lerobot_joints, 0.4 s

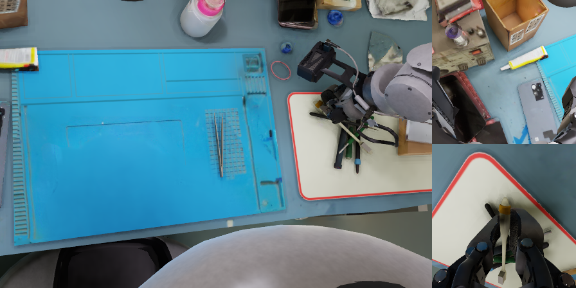R joints -153 40 112 -101 0 0 30, 344 -329 28, 8 7 -99, 72 -70 1, 10. L joints 109 -79 -122 -134 51 -30 -61, 356 336 219, 78 -24 -58, -29 -96 -1, 121. Camera 141 191 852, 15 -33 -93, -6 -94 33
{"right_j1.pos": -153.4, "right_j2.pos": 39.9, "right_j3.pos": 111.6, "right_j4.pos": -101.4, "right_j5.pos": 0.3, "right_j6.pos": 0.2, "right_j7.pos": 29.8, "right_grip.pos": 9, "left_j1.pos": 108.7, "left_j2.pos": -79.4, "left_j3.pos": -121.6, "left_j4.pos": -133.6, "left_j5.pos": 51.1, "left_j6.pos": -30.0, "left_j7.pos": -60.7, "left_grip.pos": 100}

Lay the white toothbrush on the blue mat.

{"right_j1.pos": -152.0, "right_j2.pos": 39.3, "right_j3.pos": 111.2, "right_j4.pos": -102.5, "right_j5.pos": 0.2, "right_j6.pos": 0.3, "right_j7.pos": 30.4, "right_grip.pos": 3, "left_j1.pos": 108.7, "left_j2.pos": -79.4, "left_j3.pos": -121.6, "left_j4.pos": -133.6, "left_j5.pos": 51.1, "left_j6.pos": -30.0, "left_j7.pos": -60.7, "left_grip.pos": 100}
